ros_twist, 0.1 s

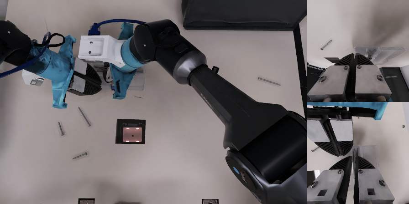R 385 88 41, 13 48 -87, 99 -9 10, 10. L 349 122 27, -3 -52 -85, 100 -4 -1, 2. Camera 119 -29 692, 27 1 -96, 0 -100 -1

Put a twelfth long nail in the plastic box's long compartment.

right_twist: {linear: {x: -0.016, y: -0.103, z: -0.003}, angular: {x: -0.14, y: 0.12, z: -0.05}}
right_gripper: {position: 0.009}
left_twist: {linear: {x: 0.000, y: 0.000, z: 0.000}, angular: {x: 0.00, y: 0.00, z: 0.00}}
left_gripper: {position: 0.000}
